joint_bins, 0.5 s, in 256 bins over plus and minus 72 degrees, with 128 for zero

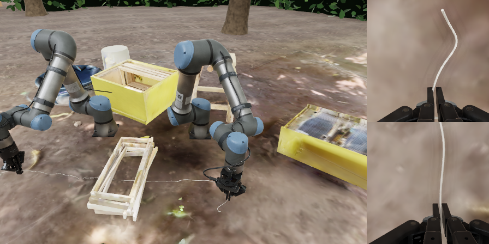R joints -111 -105 -118 -47 90 71, 412 -606 44, -1 0 -100, -100 5 1, 6. L joints -67 -110 -109 -51 90 47, 559 397 47, 1 -1 -100, -42 -91 0, 5. Camera 1219 207 854, -84 -1 -54, -1 100 0

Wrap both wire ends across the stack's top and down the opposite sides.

128 128 128 128 128 128 0 135 131 121 132 128 59 0
